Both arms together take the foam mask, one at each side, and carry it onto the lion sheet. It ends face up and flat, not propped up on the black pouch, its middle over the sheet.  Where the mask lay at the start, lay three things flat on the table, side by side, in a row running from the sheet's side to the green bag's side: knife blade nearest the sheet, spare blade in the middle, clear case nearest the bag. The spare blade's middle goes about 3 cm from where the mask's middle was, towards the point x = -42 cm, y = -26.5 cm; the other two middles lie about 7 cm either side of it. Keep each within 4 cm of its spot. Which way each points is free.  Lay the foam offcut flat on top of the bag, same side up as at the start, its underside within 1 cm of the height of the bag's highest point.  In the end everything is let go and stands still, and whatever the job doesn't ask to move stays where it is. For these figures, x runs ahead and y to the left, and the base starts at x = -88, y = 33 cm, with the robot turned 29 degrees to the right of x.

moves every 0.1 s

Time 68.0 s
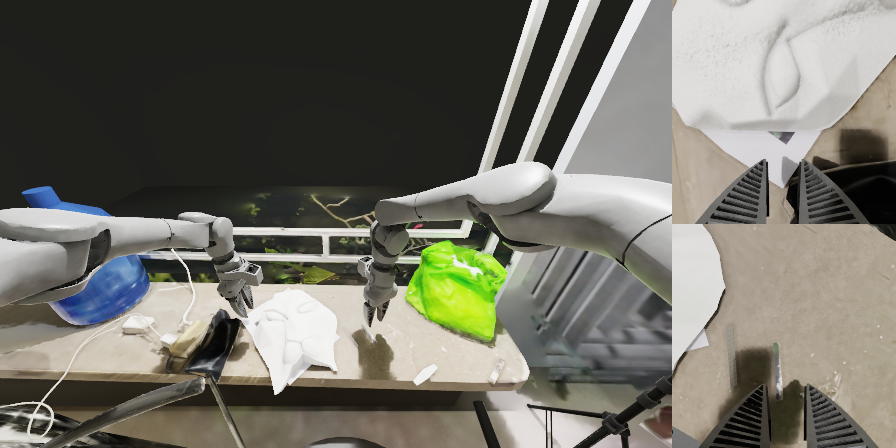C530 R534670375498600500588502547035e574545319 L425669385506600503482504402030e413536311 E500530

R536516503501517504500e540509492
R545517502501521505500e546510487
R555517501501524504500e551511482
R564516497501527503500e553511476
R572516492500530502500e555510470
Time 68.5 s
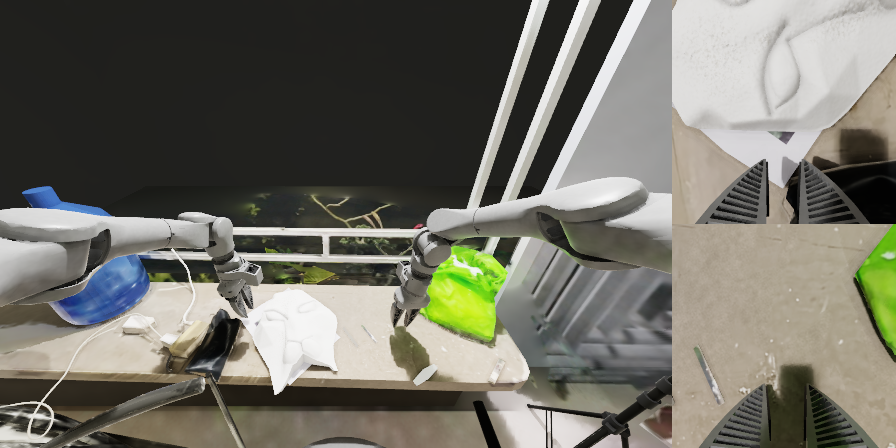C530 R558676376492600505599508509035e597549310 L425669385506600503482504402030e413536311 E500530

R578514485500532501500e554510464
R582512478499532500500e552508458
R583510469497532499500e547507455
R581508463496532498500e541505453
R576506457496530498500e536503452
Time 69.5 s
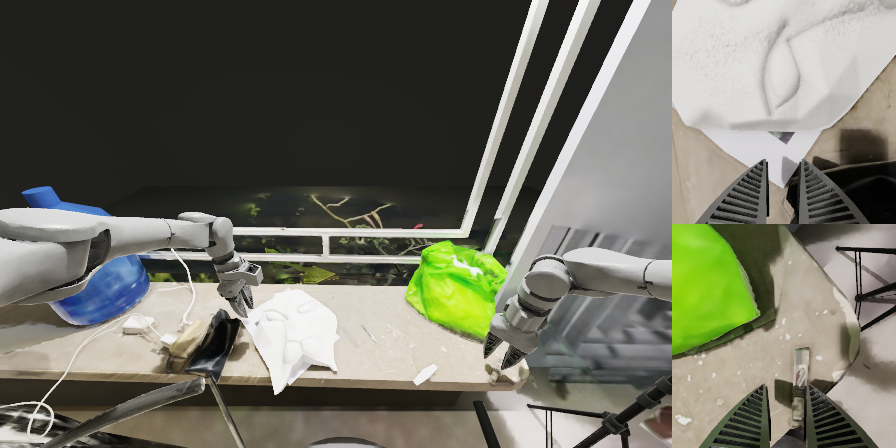C530 R619677346499600500570501428035e629551273 L425669385506600503482504402030e413536311 E500530

R509502489499504500500e503500493
R504503494
R501503496
R500502497
R500502497
R500502496
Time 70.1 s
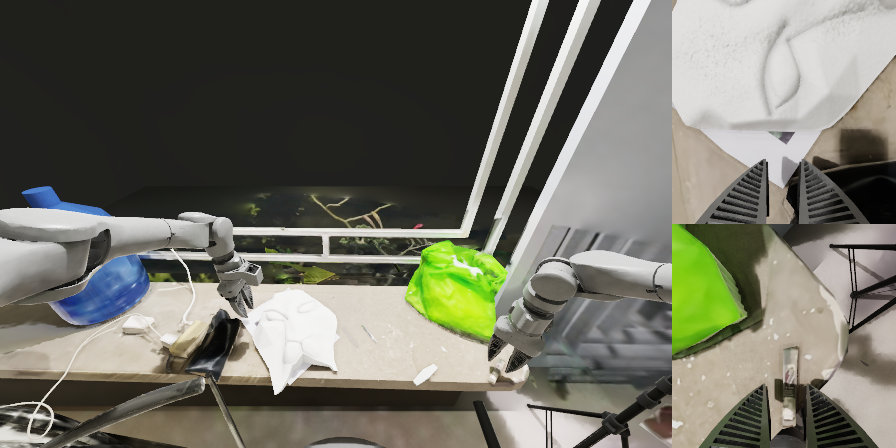C530 R620678344499600500568501427035e629551272 L425669385506600503482504402030e413536311 E500530

R501502497
R501501498
R501501499
hold
R500507498e499502502
R499518496499501500500e497506504
R500521497e497507505
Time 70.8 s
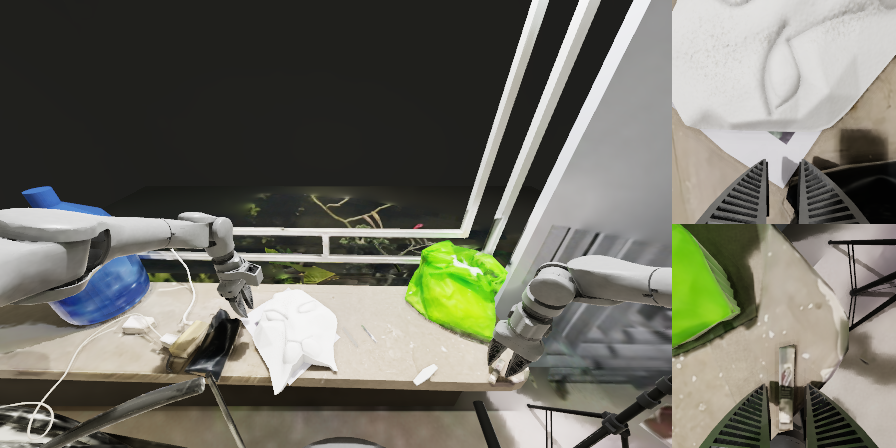C530 R620682343499600499568500426035e629552272 L425669385506600503482504402030e413536311 E500530

R500513498e498504503
R500505499
hold
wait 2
R500501501501500499495
R500501501500500499495
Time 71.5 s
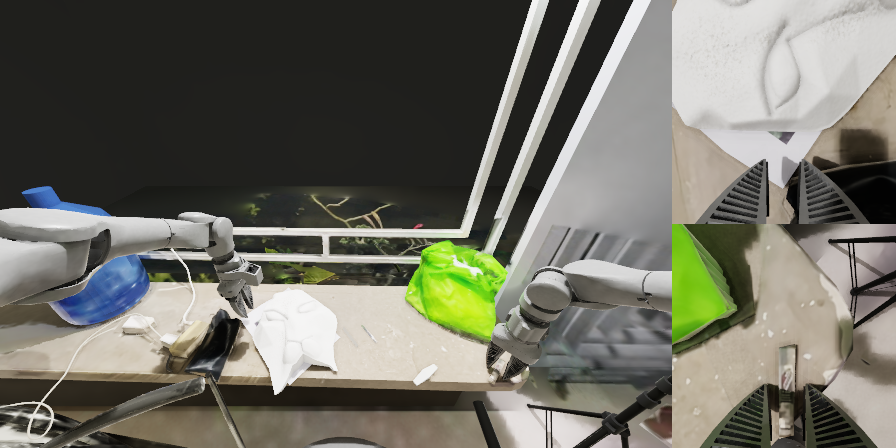C530 R620684343499600499567500426032e629553273 L425669385506600503482504402030e413536311 E500530

R501501500500500500494
R501500499500500500494
R499500499500500500494
R499500500500500500494
R501500501500500500494
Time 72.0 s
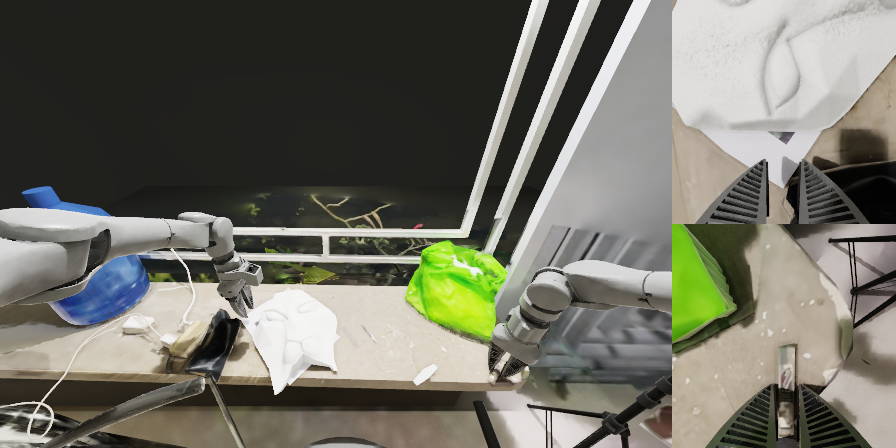C530 R620684343499600499567500426019e629553272 L425669385506600503482504402030e413536311 E500530

R501500501500500500494
R500500500500500500494
R500500500500500500495
R500500500500500500495
R500500500500500500495
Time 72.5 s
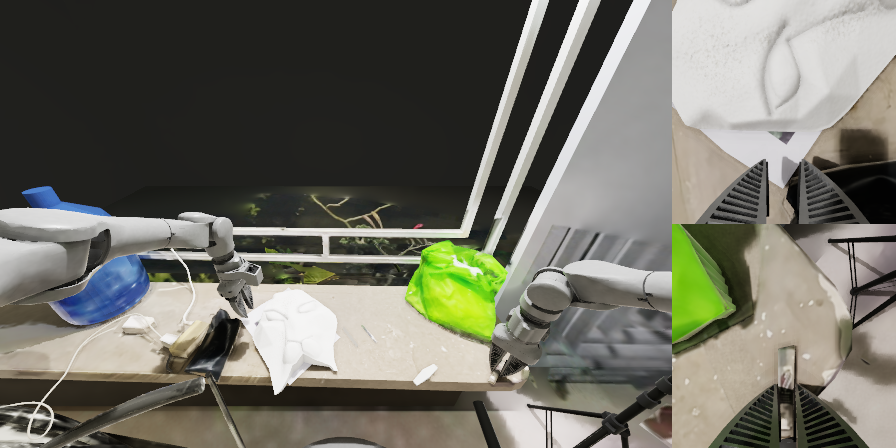C530 R620684342499600499567500426014e629553272 L425669385506600503482504402030e413536311 E500530

R500500500500500500495
R500495501500500500507
R501490501
R500487503
R498486503
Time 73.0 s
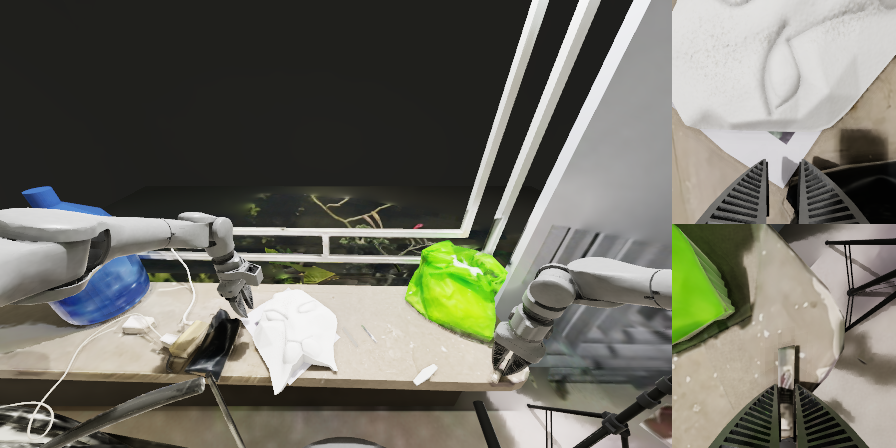C530 R621681342500600499567499426014e629552271 L425669385506600503482504402030e413536311 E500530

R497486503
R498486503
R498491502
R498496502e500494502
R498498502e500495503
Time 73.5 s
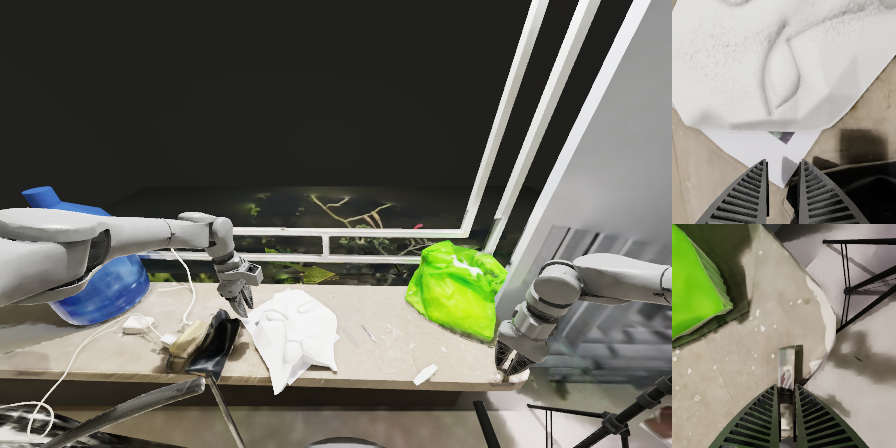C530 R621677340500600498568499426014e630550270 L425669385506600503482504402030e413536311 E500530

R497495510
R498497507
R499498505
hold
hold
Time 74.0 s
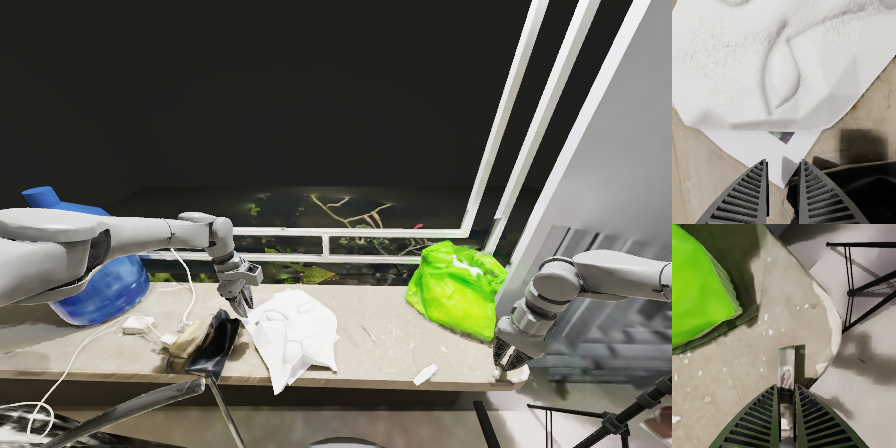C530 R620676342499600499567500426014e630549272 L425669385506600503482504402030e413536311 E500530

R490499507500496500500e498499507
R464494522501484501500e492496524
R436488534502469502500e484491542
R422481537502460502500e476485552
R425476531500459500500e471481554
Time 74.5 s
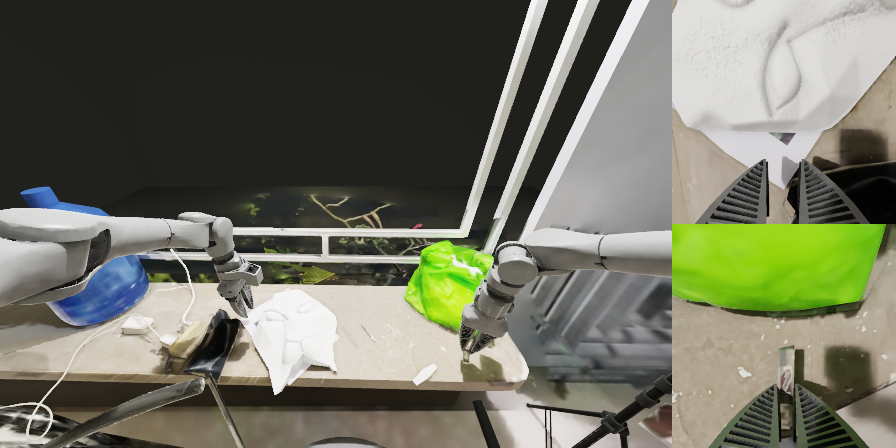C530 R596672354497600500592503461014e624545286 L425669385506600503482504402030e413536311 E500530

R442477521499465497500e471480546
R465484511499477497500e480485529
R486492504500490499500e491493512
R498498501
hold
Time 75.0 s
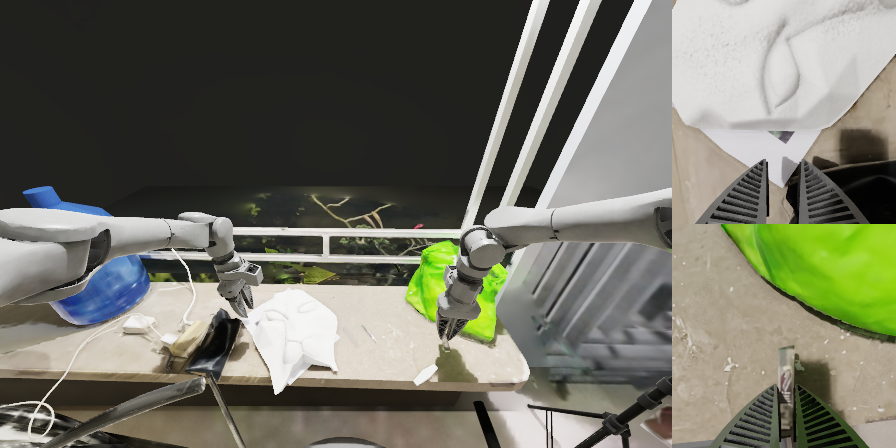C530 R584666359499600499599500486014e616540297 L425669385506600503482504402030e413536311 E500530

hold
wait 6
R498502503500498499500e497501504
R493505512501494499500e490502511
R483511521503488500500e481504518
R473516526503482500500e472507524
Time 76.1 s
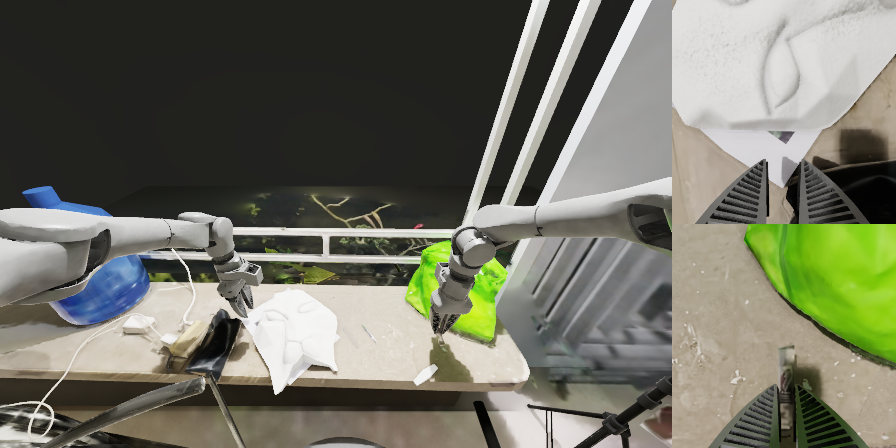C530 R580668366500600503600500500014e611541302 L425669385506600503482504402030e413536311 E500530

R465520525501478499500e463511528
R457521521500476499500e456514529
R450520515499476500500e452516525
R449519508497477500500e451517521
R450517501496479500500e451517516
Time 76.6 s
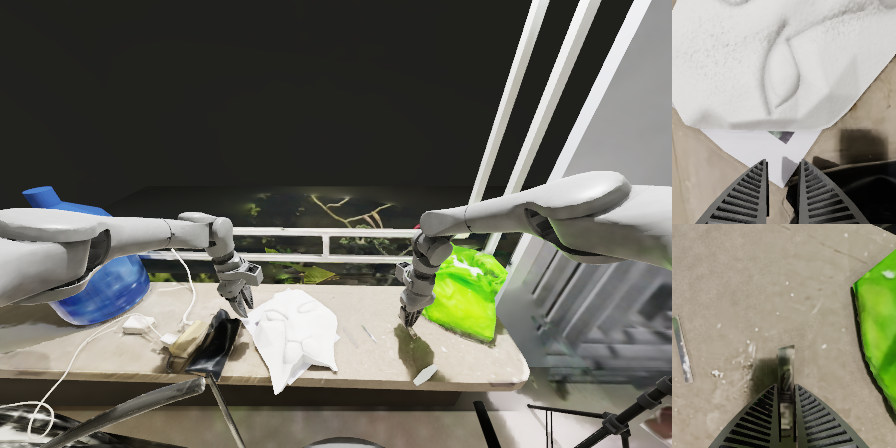C530 R559676376500600503592499540014e590547314 L425669385506600503482504402030e413536311 E500530

R455514496496483499500e457516511
R465511493497487499500e467513506
R476507494498492500500e480509503
R489504495498497500500e491505501
R496503497
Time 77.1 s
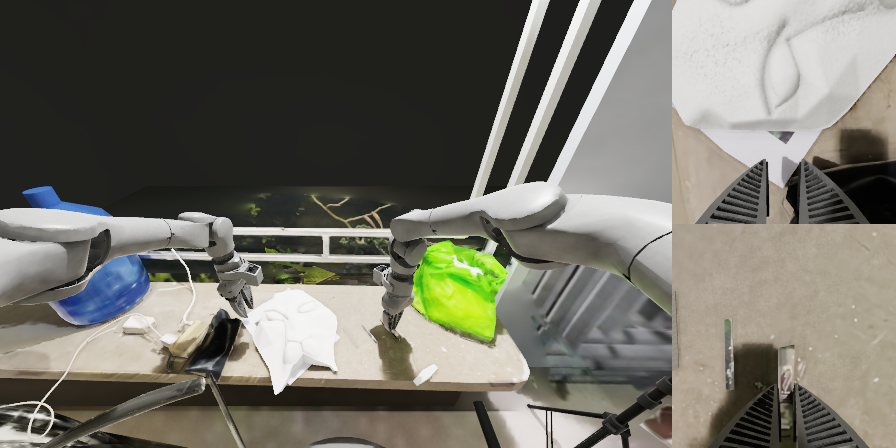C530 R548679375501600500584499554014e577551317 L425669385506600503482504402030e413536311 E500530

R499503497
R500504497
R500504497
R501504497
R500502498
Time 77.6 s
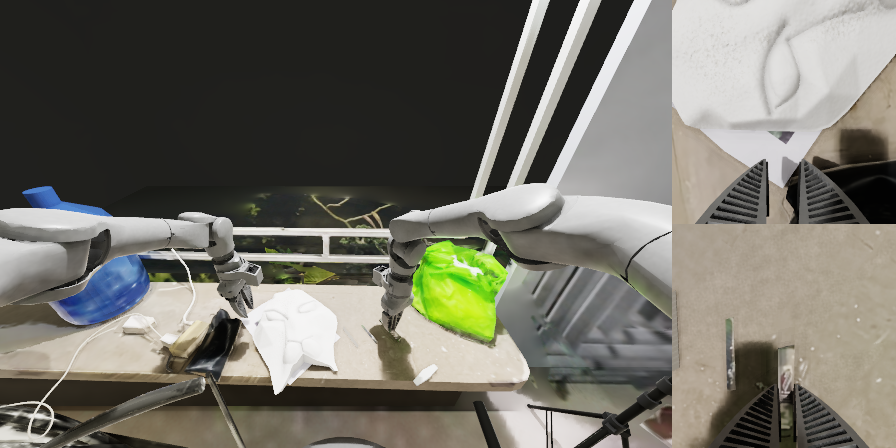C530 R547679375501600499584500554014e577552317 L425669385506600503482504402030e413536311 E500530

R500502499
hold
hold
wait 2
R500504500e501502500
R500511500e498508499
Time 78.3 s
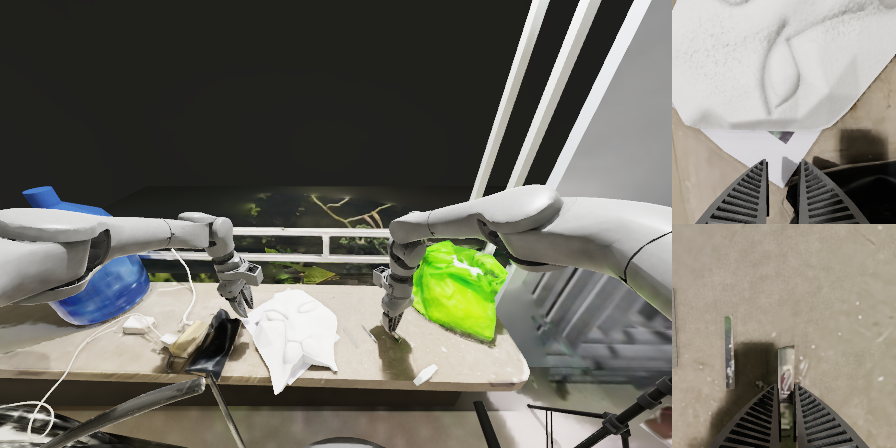C530 R548681374501600499584500554014e576552317 L425669385506600503482504402030e413536311 E500530

R499513501e497510498
R498509501e499506499
R498503501
R497501502
R497500502
R497500502
R498500501
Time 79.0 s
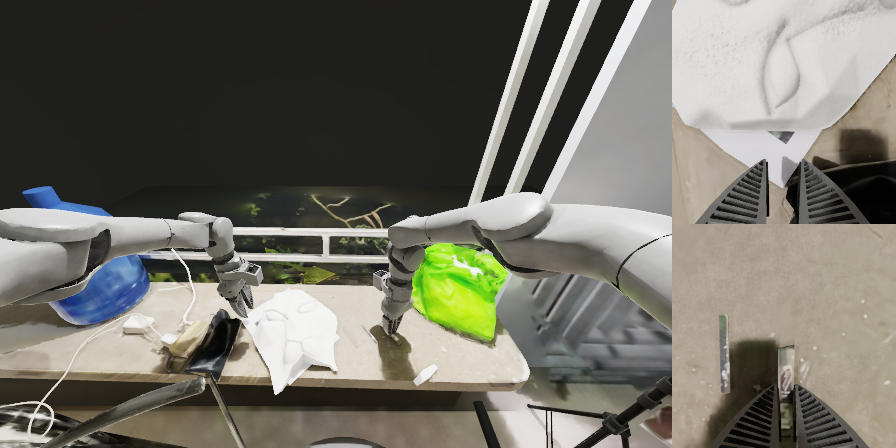C530 R548683374501600499584500555014e575555317 L425669385506600503482504402030e413536311 E500530

R498500501
hold
hold
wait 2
R500500501500500500531
R500500501500500500531
